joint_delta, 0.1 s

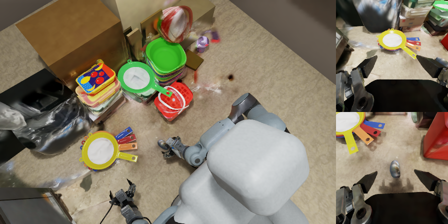R joints -36 60 -66 103 75 -1 67, 306 -1 110, 56 13 -82, 21 -98 0, 100. L joints 102 -8 7 -117 -57 -30 -36, 297 341 228, 81 -7 -58, -8 -100 0, 101. Camera 107 162 1449, 25 -22 -94, -66 -75 0

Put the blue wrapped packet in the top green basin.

R496503502491503503498501 L500500500500500500500501
